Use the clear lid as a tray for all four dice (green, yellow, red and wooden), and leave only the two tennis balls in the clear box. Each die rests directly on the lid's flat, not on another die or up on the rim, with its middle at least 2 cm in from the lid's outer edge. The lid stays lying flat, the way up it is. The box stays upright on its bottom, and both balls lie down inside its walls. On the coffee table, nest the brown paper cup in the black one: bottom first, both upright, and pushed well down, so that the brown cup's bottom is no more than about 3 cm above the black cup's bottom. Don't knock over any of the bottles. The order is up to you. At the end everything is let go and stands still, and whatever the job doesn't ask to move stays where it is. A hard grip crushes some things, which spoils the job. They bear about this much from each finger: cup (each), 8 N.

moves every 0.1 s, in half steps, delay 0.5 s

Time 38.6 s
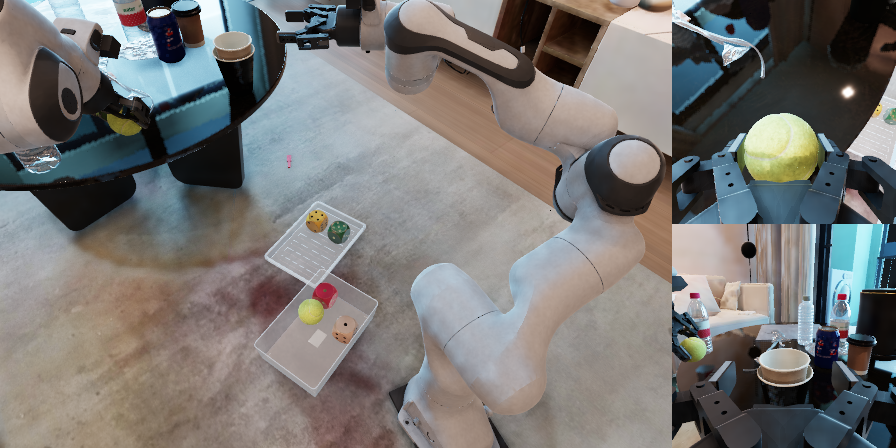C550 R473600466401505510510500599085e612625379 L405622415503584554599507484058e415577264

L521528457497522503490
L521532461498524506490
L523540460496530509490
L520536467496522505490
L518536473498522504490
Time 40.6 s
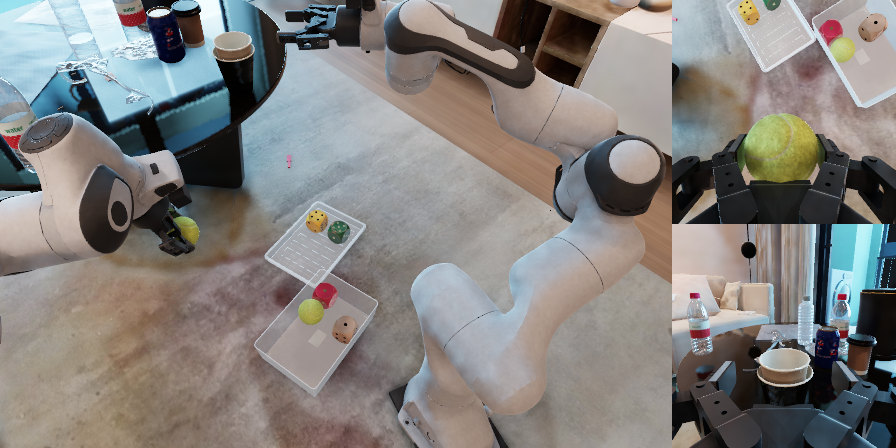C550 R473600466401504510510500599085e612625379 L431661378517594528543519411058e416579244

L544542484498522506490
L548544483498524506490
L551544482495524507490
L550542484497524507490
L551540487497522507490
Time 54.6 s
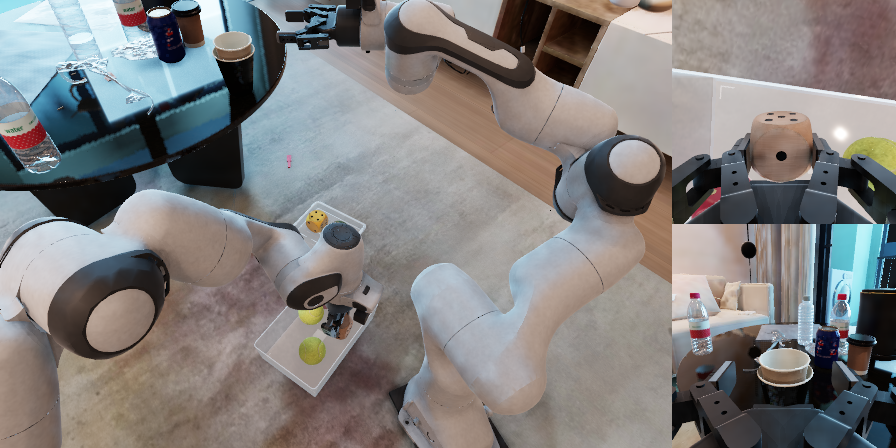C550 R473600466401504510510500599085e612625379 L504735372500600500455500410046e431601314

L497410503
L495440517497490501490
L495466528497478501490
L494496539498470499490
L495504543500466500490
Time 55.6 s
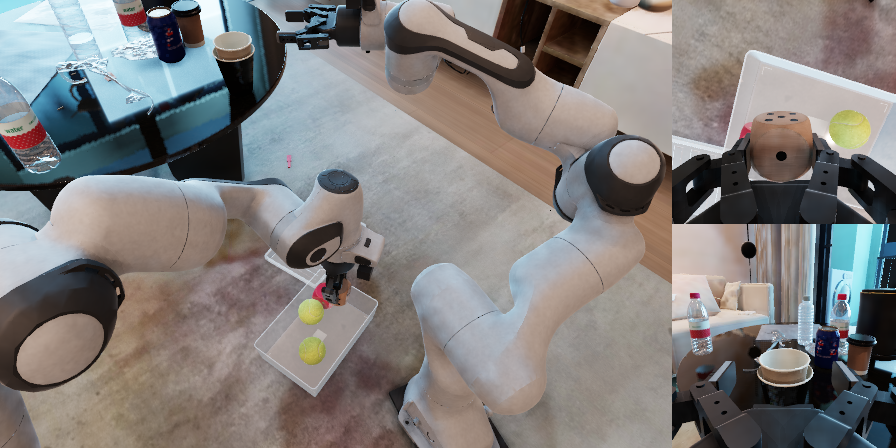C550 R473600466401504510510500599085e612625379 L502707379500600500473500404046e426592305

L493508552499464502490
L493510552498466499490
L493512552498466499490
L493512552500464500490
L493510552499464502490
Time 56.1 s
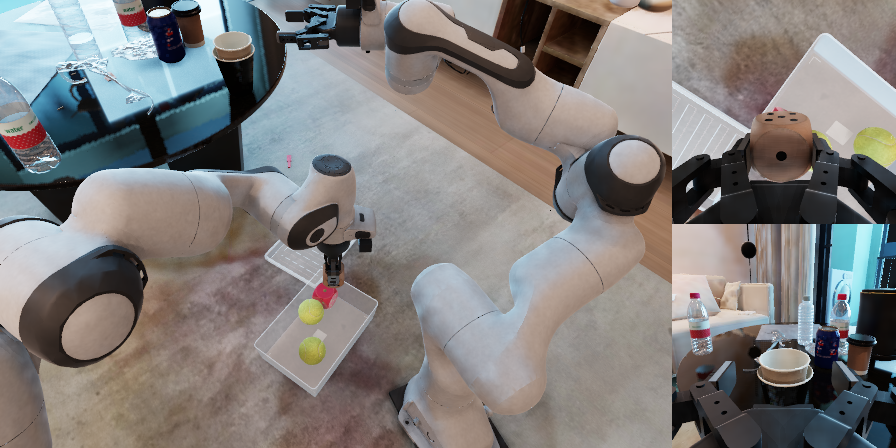C550 R473600466401504510510500599085e612625379 L500710393500600500507500400046e428597311

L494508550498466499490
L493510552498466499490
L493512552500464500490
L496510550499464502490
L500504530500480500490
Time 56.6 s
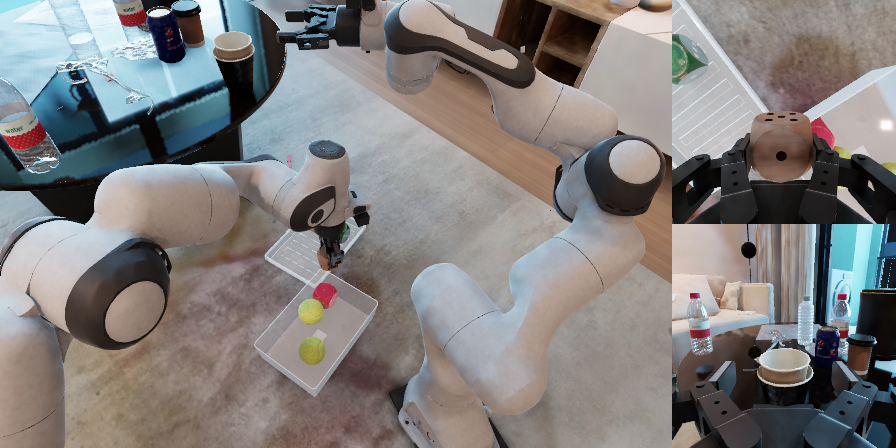C550 R473600466401504510510500599085e612625379 L497713408500600501543501410046e431605319

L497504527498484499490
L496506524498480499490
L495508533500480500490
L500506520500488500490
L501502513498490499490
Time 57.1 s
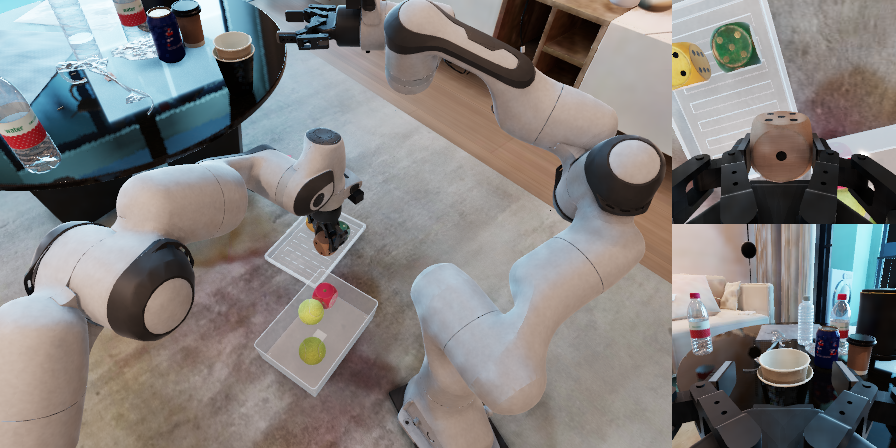C550 R473600466401504510510500599085e612625379 L495716419500600501567501425046e433613324

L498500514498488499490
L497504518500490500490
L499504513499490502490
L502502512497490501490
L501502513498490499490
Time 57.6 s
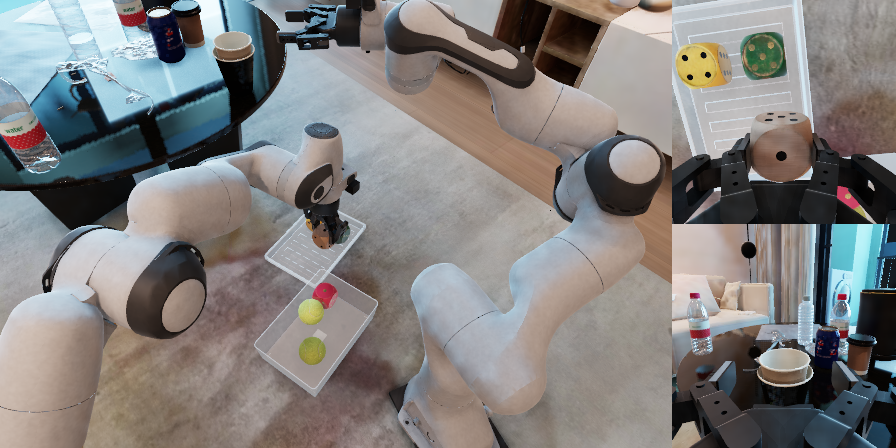C550 R473600466401504510510500599085e612625379 L494717425500600501577500436046e435618327

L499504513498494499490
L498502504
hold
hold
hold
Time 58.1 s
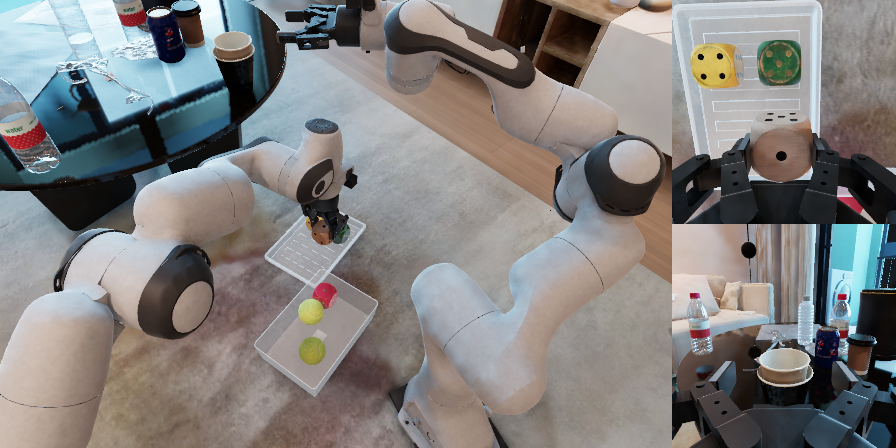C550 R473600466401504510510500599085e612625379 L493717429499600500583501444046e436622328

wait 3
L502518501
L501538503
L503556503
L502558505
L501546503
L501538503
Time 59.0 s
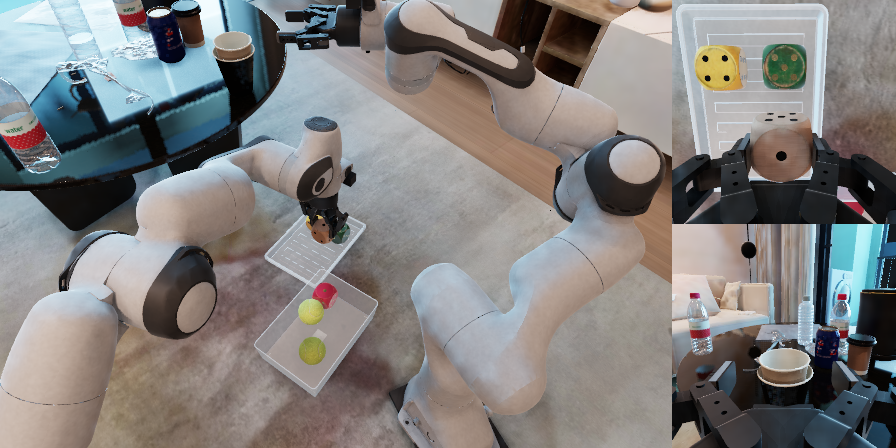C550 R473600466401504510510500599085e612625379 L493718430499600499584500445046e436624329

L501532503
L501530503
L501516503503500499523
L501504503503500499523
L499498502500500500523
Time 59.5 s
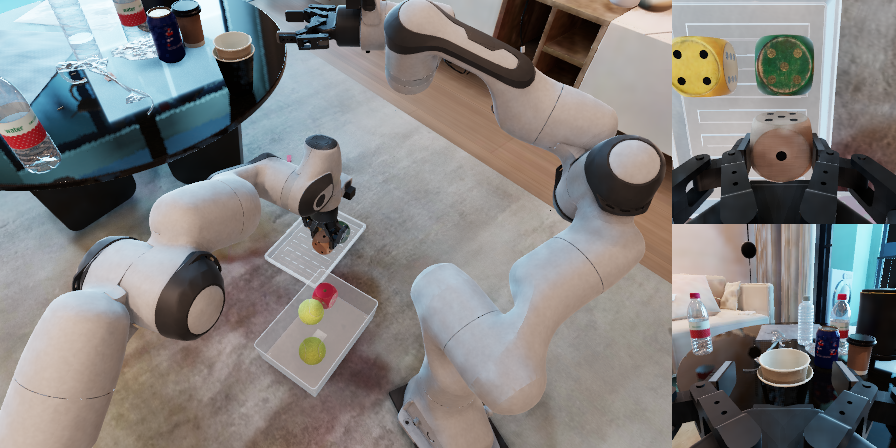C550 R473600466401504510510500599085e612625379 L493731430500600499584500445046e437630331

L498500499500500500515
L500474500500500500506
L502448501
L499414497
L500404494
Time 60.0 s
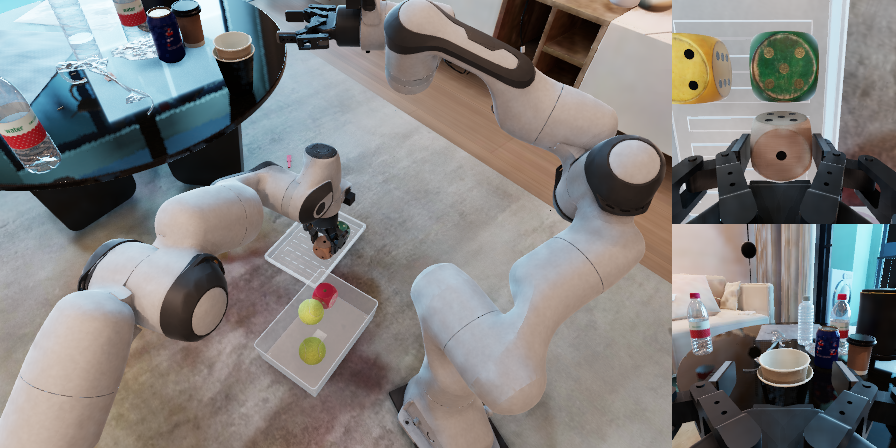C550 R473600466401504510510500599085e612625379 L493735430500600500584500445063e438631332

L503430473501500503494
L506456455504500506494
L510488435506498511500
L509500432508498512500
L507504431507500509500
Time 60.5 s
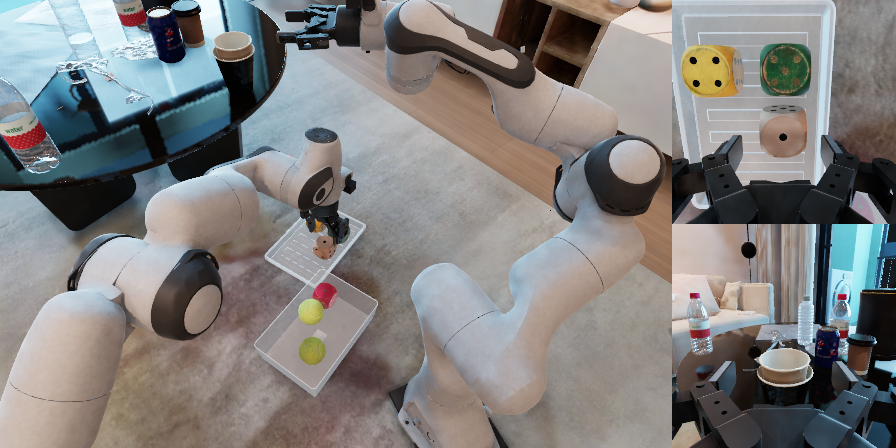C550 R473600466401504510510500599085e612625379 L493719431500600500584500445069e437624329

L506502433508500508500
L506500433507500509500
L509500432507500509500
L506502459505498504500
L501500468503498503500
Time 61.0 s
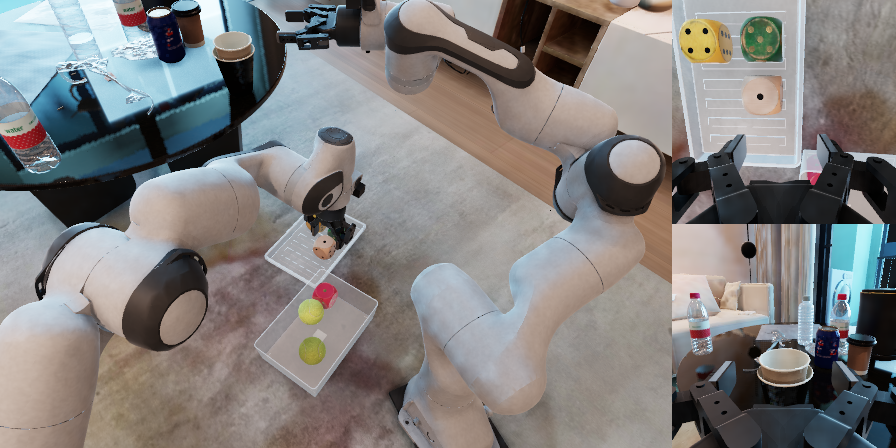C550 R473600466401504510510500599085e612625379 L496714417493600504584508446063e438612321

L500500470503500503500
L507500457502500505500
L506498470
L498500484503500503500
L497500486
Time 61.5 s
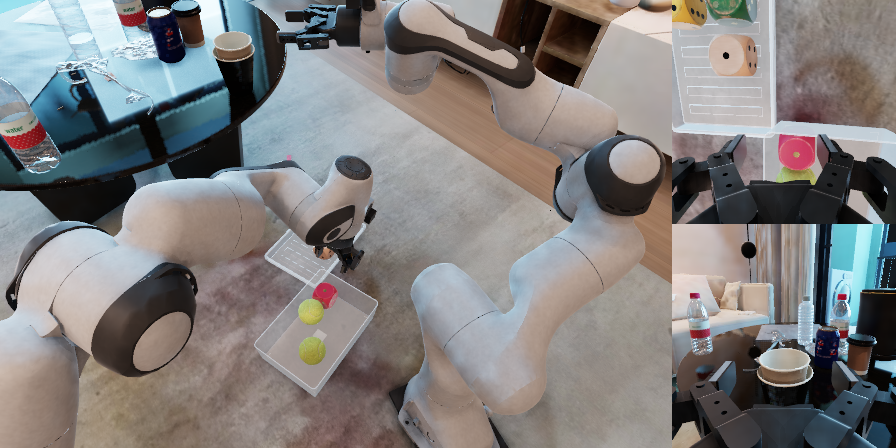C550 R473600466401504510510500599085e612625379 L498714402487599508583515447063e439602312

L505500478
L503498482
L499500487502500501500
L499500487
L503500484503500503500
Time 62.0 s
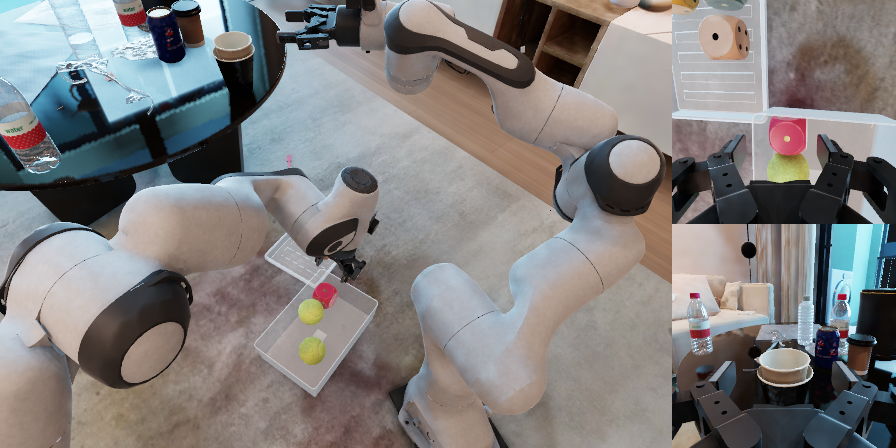C550 R473600466401504510510500599085e612625379 L499715395484598509583519447063e439600308

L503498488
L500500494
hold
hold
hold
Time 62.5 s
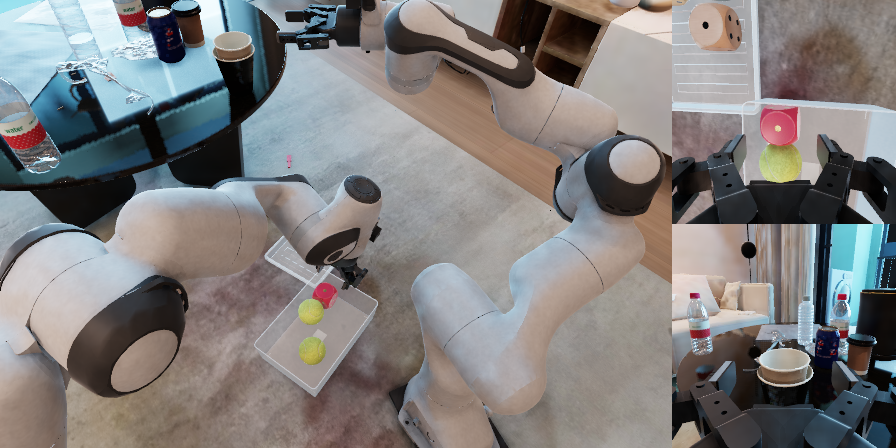C550 R473600466401504510510500599085e612625379 L500715391483598510582520447063e439598306

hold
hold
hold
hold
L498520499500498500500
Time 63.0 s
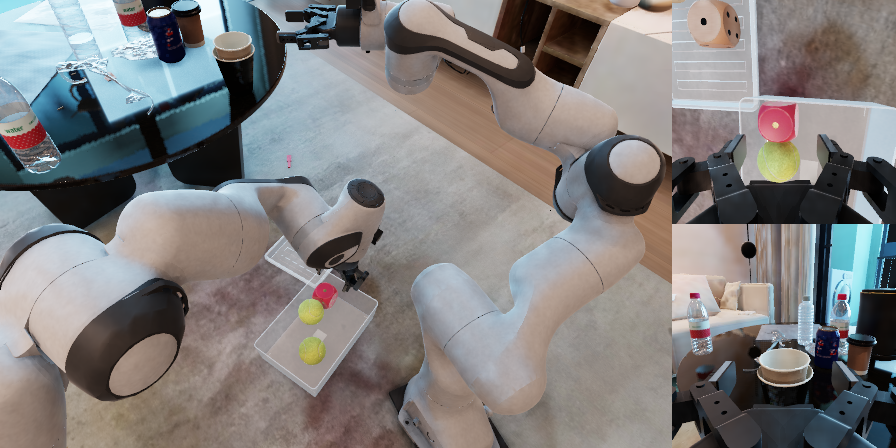C550 R473600466401504510510500599085e612625379 L500715390482598511582521447063e439598306

L496540500500496500500
L495560502500496500500
L496562505
L499548502
L501536503
L500522504
L498514506
L498510506
L498512506
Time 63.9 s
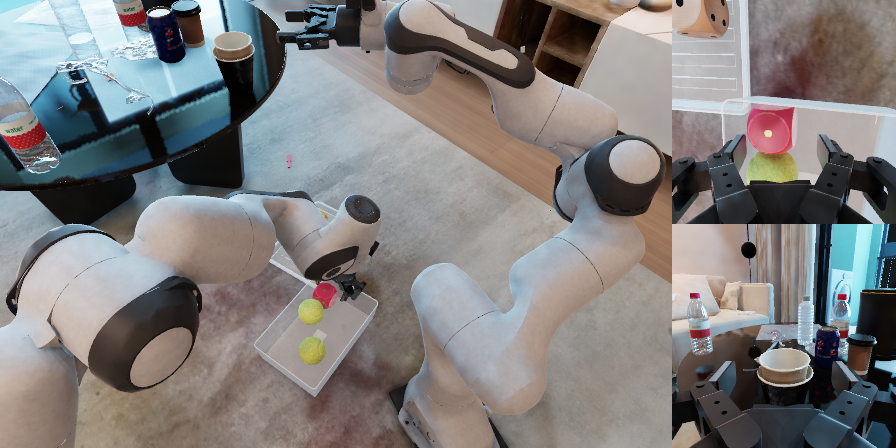C550 R473600466401504510510500599085e612625379 L499726389482598510583521449063e441601309

L498514506
L496514505
L507510499
L518508493
L530506486
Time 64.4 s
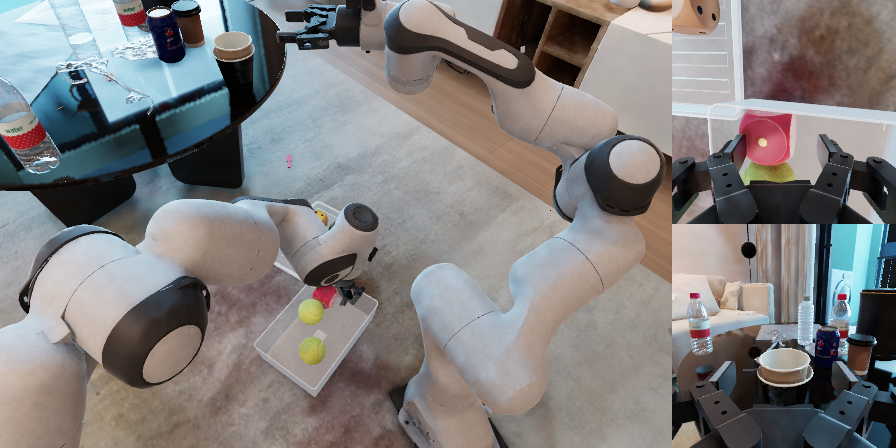C550 R473600466401504510510500599085e612625379 L498731389482598511583521449063e443603310

L532506481
L527506483
L523508486
L514508493
L508508497
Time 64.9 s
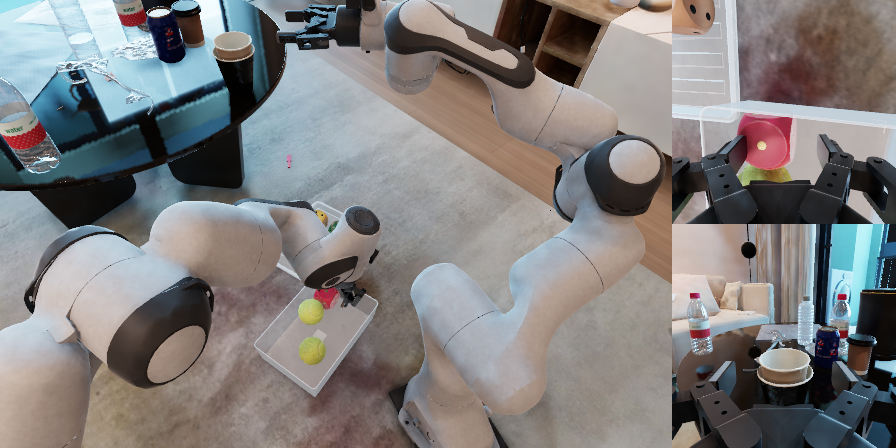C550 R473600466401504510510500599085e612625379 L501732388482598511583521449063e444604310

L503496499
L503484499
L492474503
L481470509
L478486510
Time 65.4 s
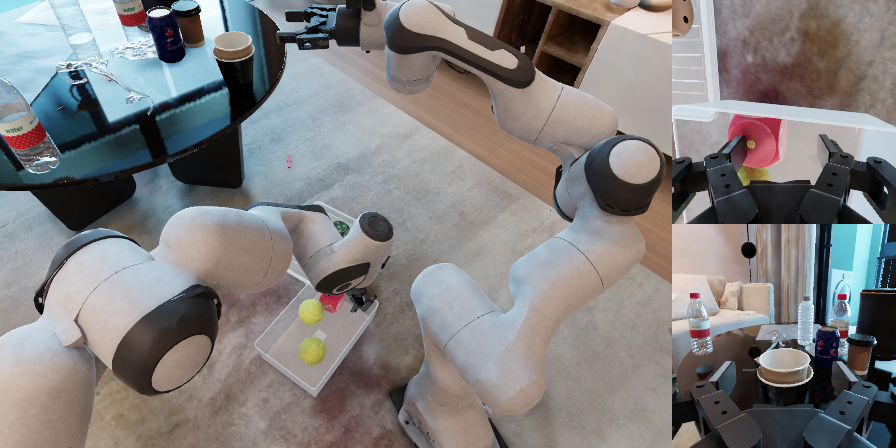C550 R473600466401504510510500599085e612625379 L505732386482598511583522449063e446605309

L483500508
L491504505
L491502507
L487500510
L489500506
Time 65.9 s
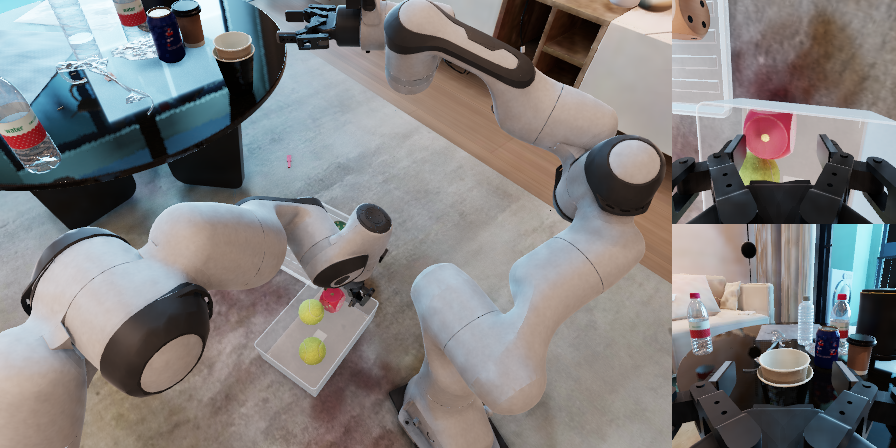C550 R473600466401504510510500599085e612625379 L502726388482598511583521449063e444603308

L495500502
hold
hold
hold
L502510501
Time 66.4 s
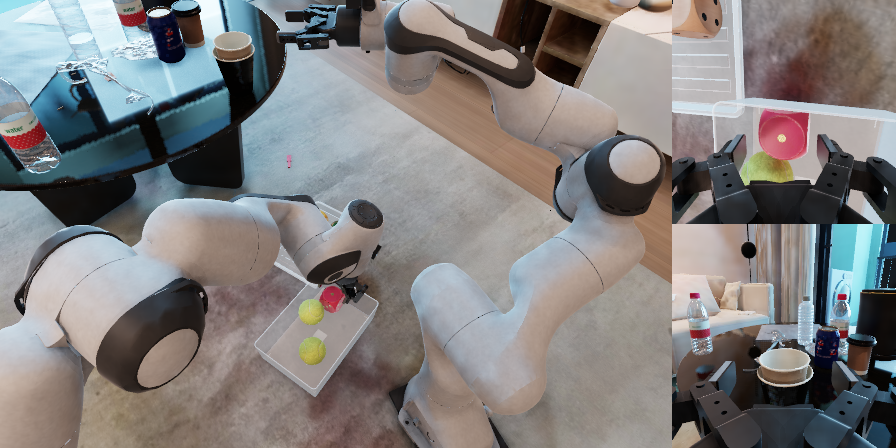C550 R473600466401504510510500599085e612625379 L499727389482598511583521449063e442602309

L501520503
L501530503
L500532504
L500528504
L500526504
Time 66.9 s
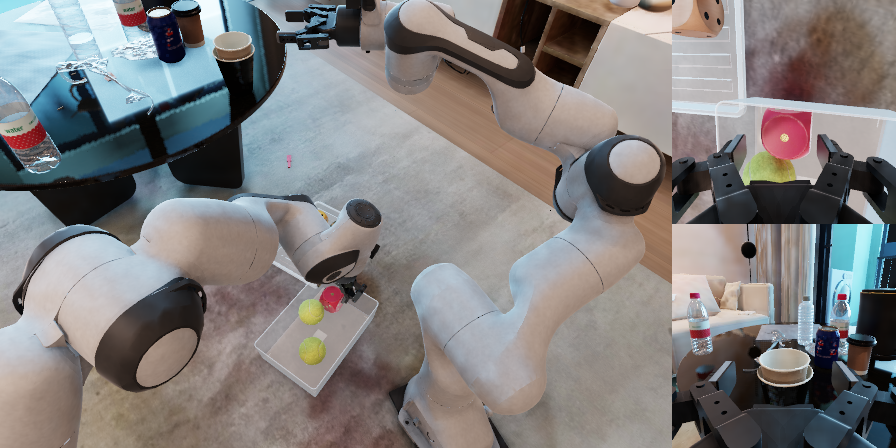C550 R473600466401504510510500599085e612625379 L499727389482598511583521449063e442602309

L500514504
L500504504
L502496501497502492500
L503496497493502486500
L504494495490500483500
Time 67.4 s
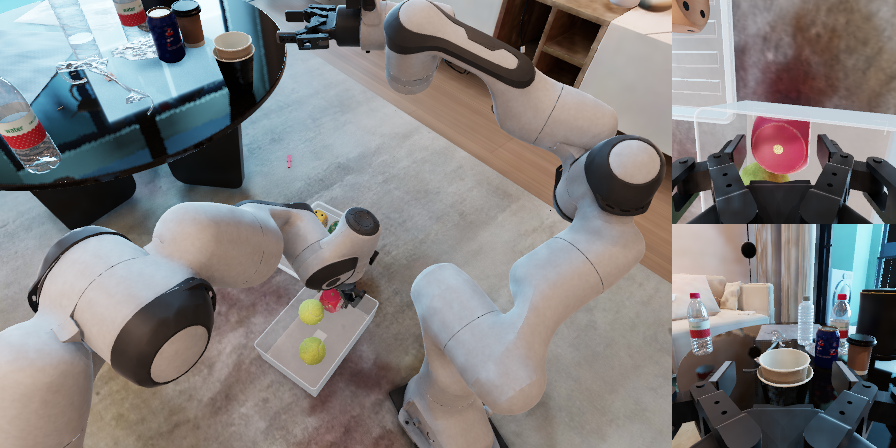C550 R473600466401504510510500599085e612625379 L499734389482598510583520449063e444605311

L504494495489500485500
L509494493487500484460
L507496494490500483460
L502498496494500489460
L502500494497500497460
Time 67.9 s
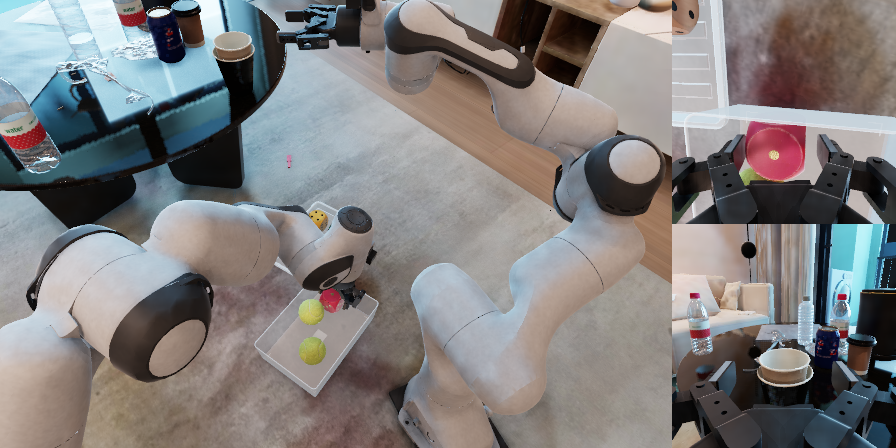C550 R473600466401504510510500599085e612625379 L500735389489599508584514448063e442605313

L504500495499500502460
L503500499499500502460
L499500502500500500460
L498502504
L499474502
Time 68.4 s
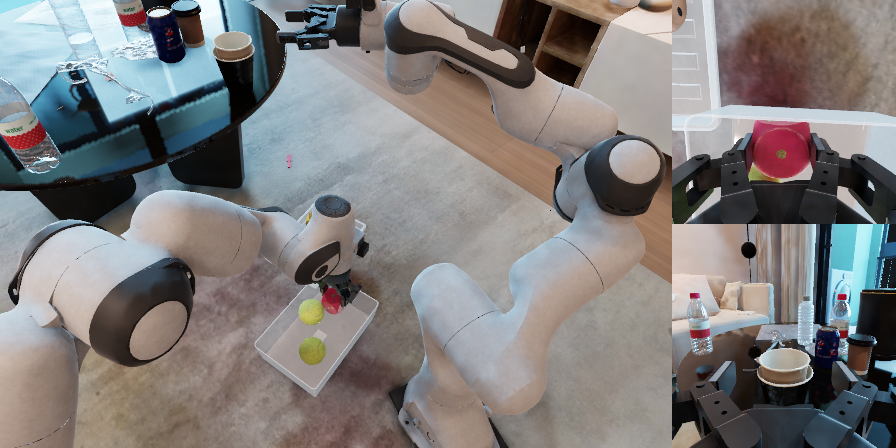C550 R473600466401504510510500599085e612625379 L501733388501600500585500447046e437604315

L502448501
L499410497
L498398495
L492408503
L489422511
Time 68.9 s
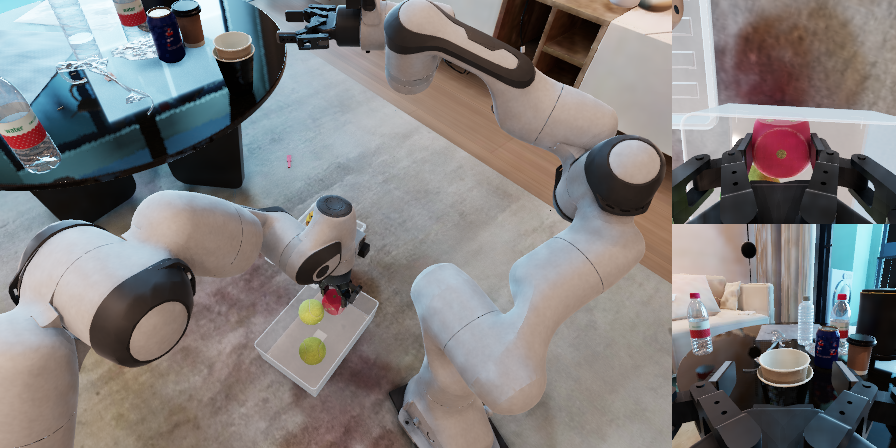C550 R473600466401504510510500599085e612625379 L501733388500600500585500447046e437603314

L477462534
L467490547
L461514555
L465520557498502499490
L470516555
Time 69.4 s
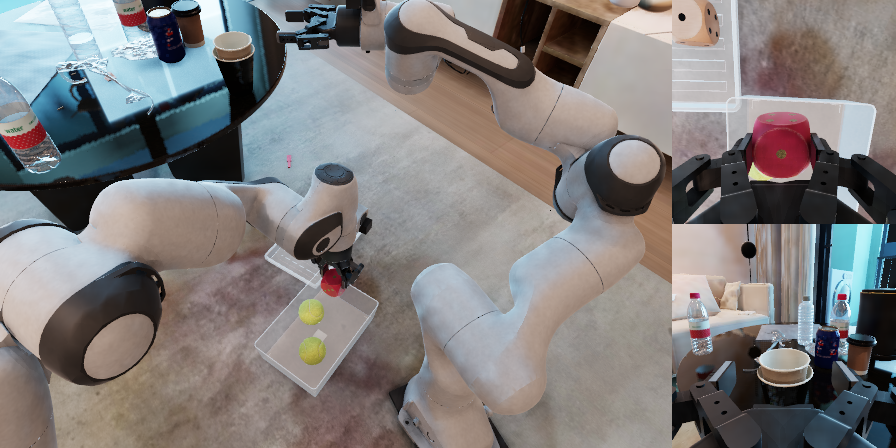C550 R473600466401504510510500599085e612625379 L501711390500600501585500447046e433596308

L469516554
L480508531
L485506524
L485506524
L479510535500502500490
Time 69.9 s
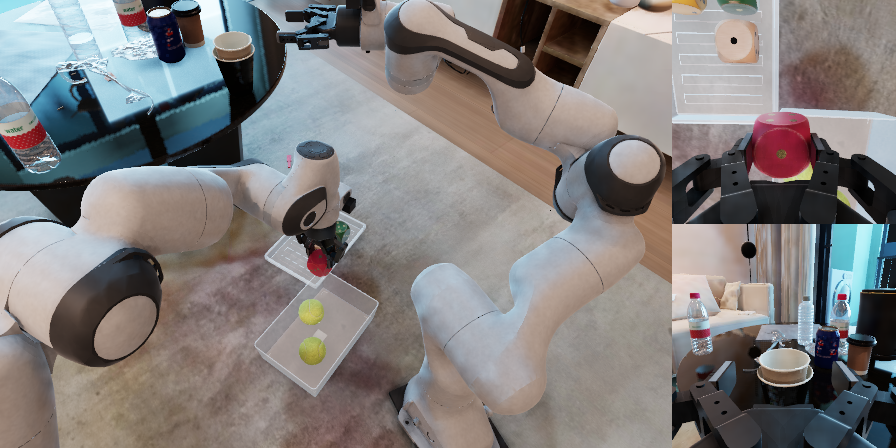C550 R473600466401504510510500599085e612625379 L492710403500600500585500447046e430598312

L485510524
L494504515
L493502512
L489504517
L489504515
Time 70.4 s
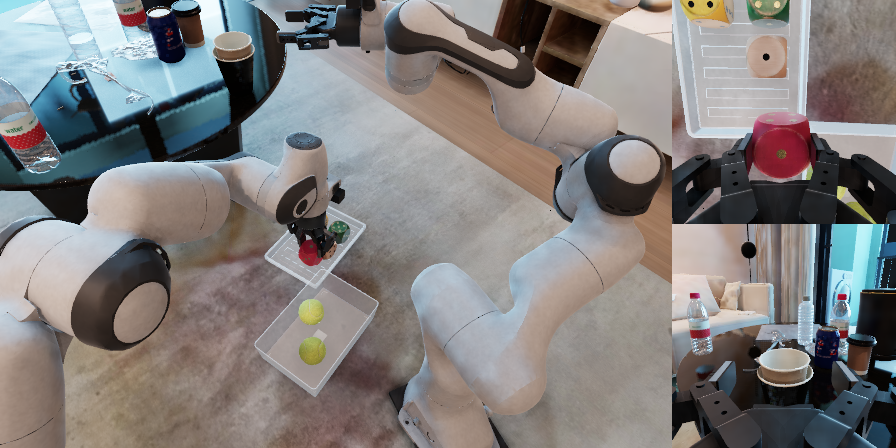C550 R473600466401504510510500599085e612625379 L486713412500600500584500446046e430603317

L495502513
L493502510
L493504512
L493504510
L498500506
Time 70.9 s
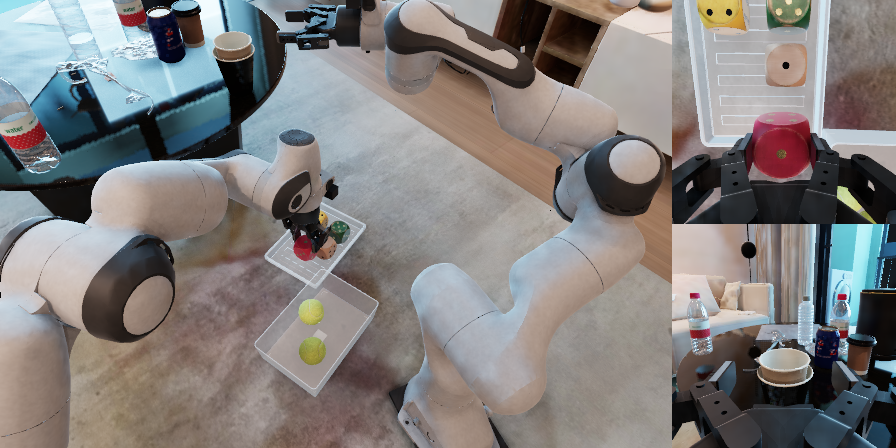C550 R473600466401504510510500599085e612625379 L483715416500600500584500446046e429606320

hold
hold
hold
L499516497
L500536496
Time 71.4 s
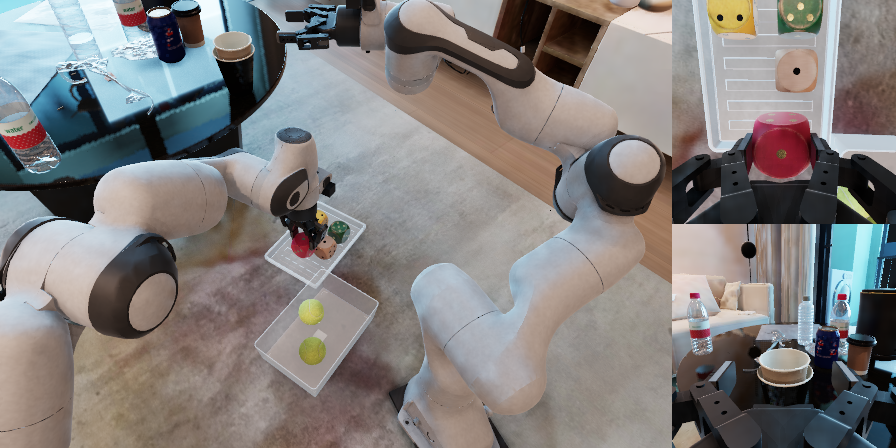C550 R473600466401504510510500599085e612625379 L481716419500600500584500446046e429607321

L501554498
L499558502
L498546504
L499540502
L501532503
L501530503
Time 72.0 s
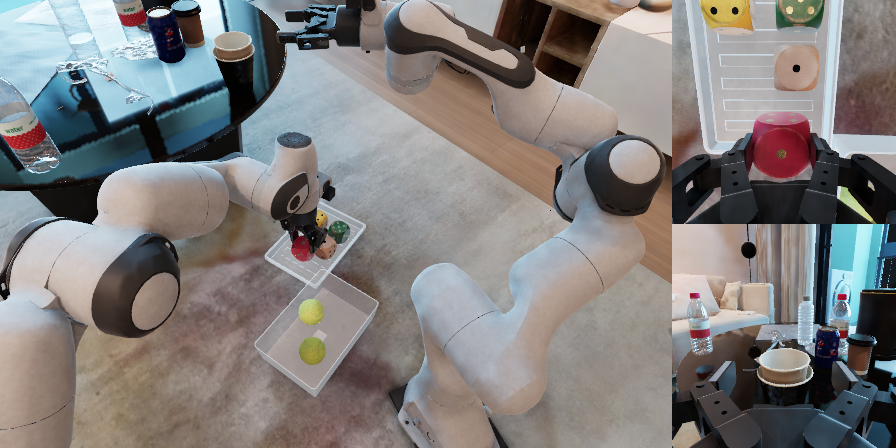C550 R473600466401504510510500599085e612625379 L481720418500600499584499446046e429609322

L499516502502500501523
L499504502502500501523
L499498502502500501523
L499498502500500500515
L498480499499500502506
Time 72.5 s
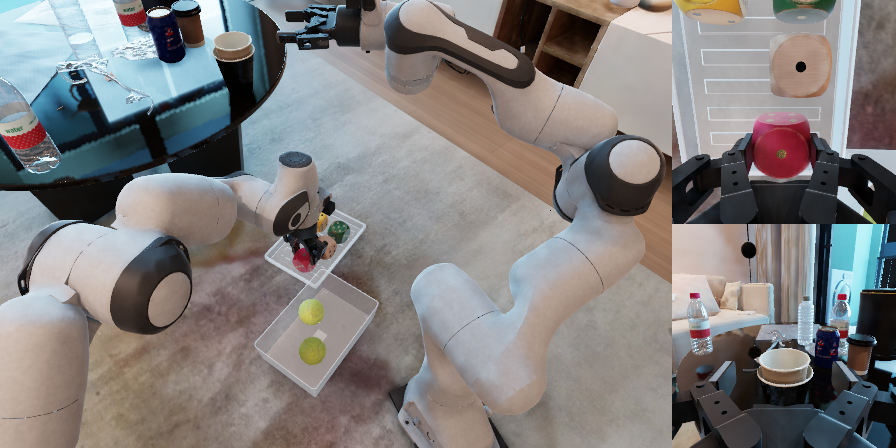C550 R473600466401504510510500599085e612625379 L481732418500600499584499446046e431614325

L500460500
L500436500
L498428499
L499426497499500497516
L502426496499500497516
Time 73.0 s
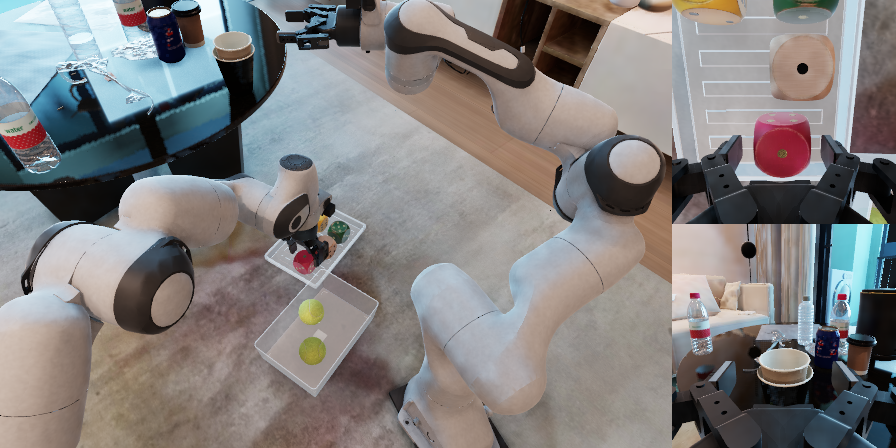C550 R473600466401504510510500599085e612625379 L481732419500600500584500446069e431613325

L502436496498500499512
L501448498
L503476499
L501496498
L501506498
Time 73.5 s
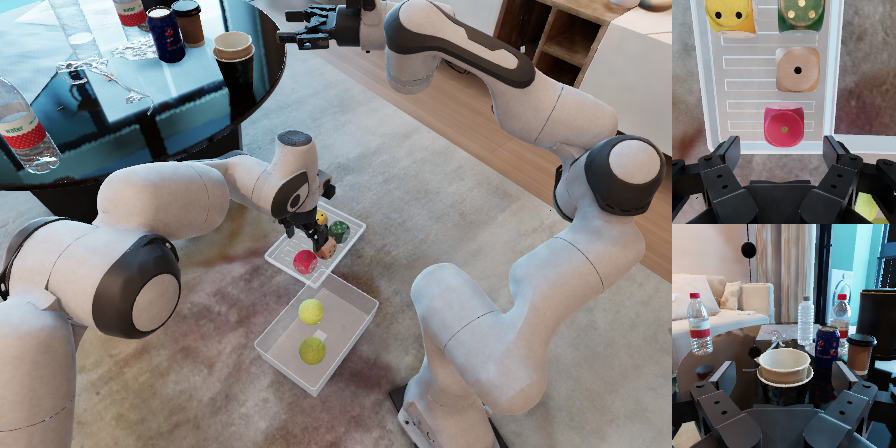C550 R473600466401504510510500599085e612625379 L481715419500600500584500446077e430607321

hold
hold
hold
hold
hold
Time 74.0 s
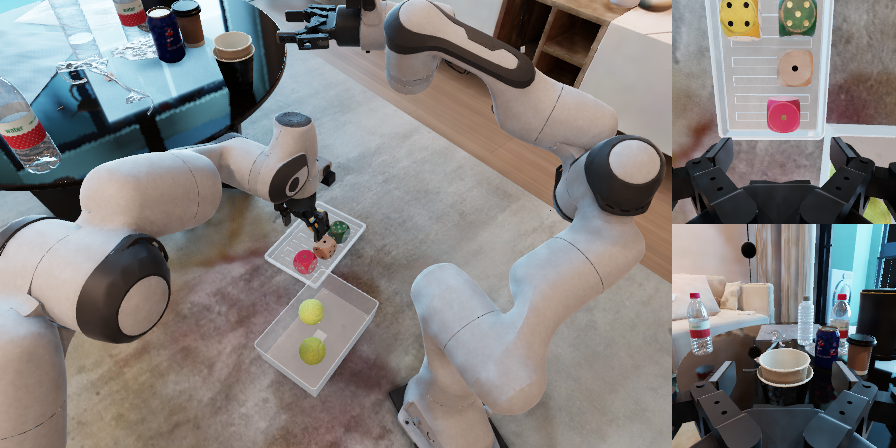C550 R473600466401504510510500599085e612625379 L481707419499600499584500446085e429604319

hold
hold
hold
hold
hold
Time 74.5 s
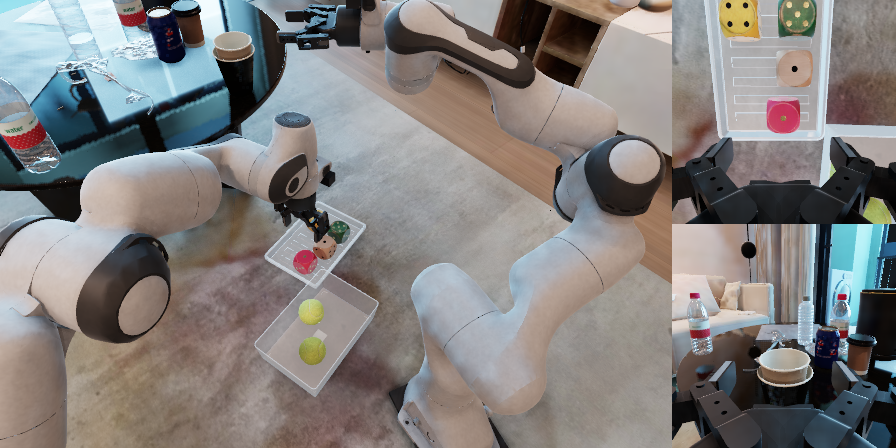C550 R473600466401504510510500599085e612625379 L481707419500600499584500446085e429604319

hold
hold
hold
hold
hold
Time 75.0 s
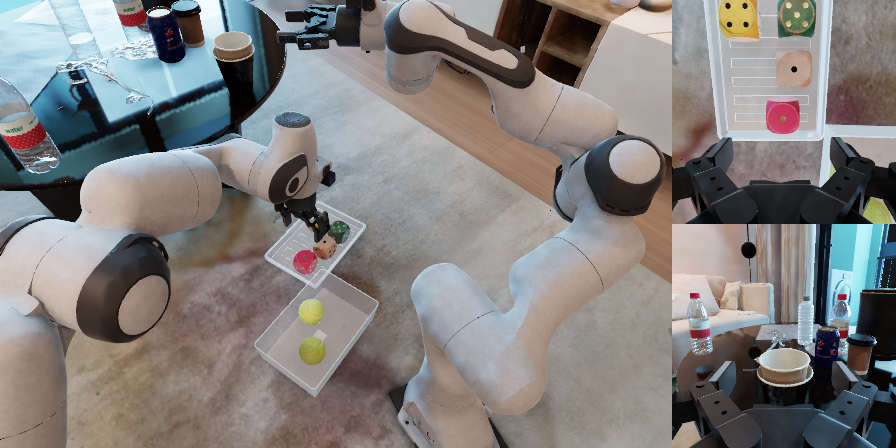C550 R473600466401504510510500599085e612625379 L481707419500600499584500446085e428604319

done
